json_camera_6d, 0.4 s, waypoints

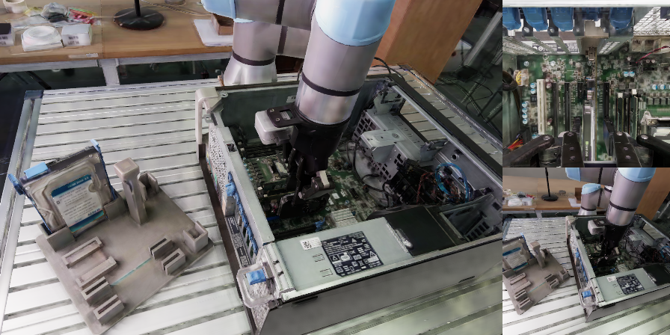R 76 39 546, -11 69 71, -30 -71 64, 28. Camera 512, 11 -69 -71
{"arm": {"position": [0.076, 0.039, 0.546], "rotation": [-0.946, 0.148, -0.287, -0.305, -0.707, 0.639], "gripper": 0.028}}

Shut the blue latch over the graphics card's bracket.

{"arm": {"position": [0.075, -0.029, 0.466], "rotation": [-0.948, 0.157, -0.279, -0.305, -0.705, 0.640], "gripper": 0.027}}
